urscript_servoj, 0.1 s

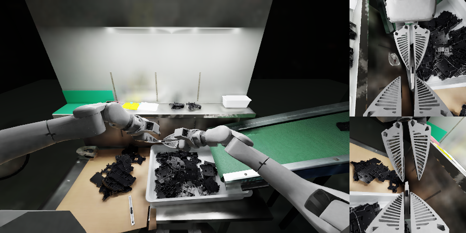R joints -64 -31 -36 -98 -12 -12 40, 362 66 252, 49 72 -49, 81 -18 56, 12. L joints 39 64 60 -123 8 31 -43, 360 114 287, 56 -37 -74, -75 16 -64, 32. Base. Camera -233 23 759, 86 -1 -51, 0 -100 0
servoj([-1.1147, -0.5390, -0.6285, -1.7136, -0.2018, -0.2093, 0.6898]) # right
rq_move(229) # right
servoj([0.6841, 1.1241, 1.0398, -2.1410, 0.1448, 0.5488, -0.7418]) # left
rq_move(186) # left
set_base([0.000, 0.000, 0.0000])

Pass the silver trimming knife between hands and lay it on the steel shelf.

servoj([-1.1616, -0.5674, -0.5734, -1.7655, -0.1670, -0.2136, 0.6758]) # right
rq_move(255) # right
servoj([0.7836, 1.1986, 1.0224, -2.1596, 0.1376, 0.4268, -0.5624]) # left
rq_move(183) # left
set_base([0.000, 0.000, -0.0001])
